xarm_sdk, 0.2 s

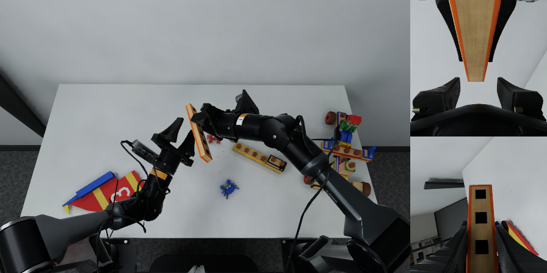R 311 21 302, 39 72 -57, -17 -55 -82, 31. L 308 62 269, 91 -41 7, -18 -56 -81, 53. Camera -4 14 884, 42 -1 -91, 1 -100 1
right.set_servo_cartesian([311.3, 20.9, 301.7, -125.0, -5.3, -24.5])
right.set_gripper_position(262)
left.set_servo_cartesian([308.5, 61.9, 269.4, -84.7, -35.8, -117.2])
left.set_gripper_position(448)

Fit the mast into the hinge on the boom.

right.set_servo_cartesian([311.9, 19.6, 305.0, -124.3, -5.5, -24.9])
right.set_gripper_position(144)
left.set_servo_cartesian([308.9, 60.6, 273.4, -83.4, -35.5, -118.1])
left.set_gripper_position(443)
